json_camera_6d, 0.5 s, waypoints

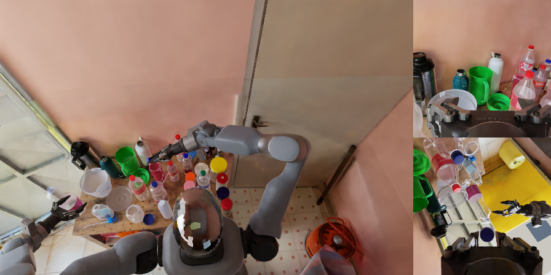R -251 102 1082, -88 38 27, -7 46 -88, 29. L -609 293 1143, 38 -46 80, 92 25 -29, 101. Camera 1407, -2 -56 -83
{"right": {"position": [-0.251, 0.102, 1.082], "rotation": [0.462, 0.801, 0.381, -0.074, 0.463, -0.883], "gripper": 0.029}, "left": {"position": [-0.609, 0.293, 1.143], "rotation": [0.070, -0.848, -0.525, 0.923, 0.254, -0.288], "gripper": 0.101}}

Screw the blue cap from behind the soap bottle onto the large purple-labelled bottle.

{"right": {"position": [-0.251, 0.099, 1.077], "rotation": [0.535, 0.627, 0.566, -0.096, 0.711, -0.696], "gripper": 0.012}, "left": {"position": [-0.678, 0.327, 1.158], "rotation": [0.020, -0.841, -0.541, 0.980, 0.124, -0.156], "gripper": 0.102}}
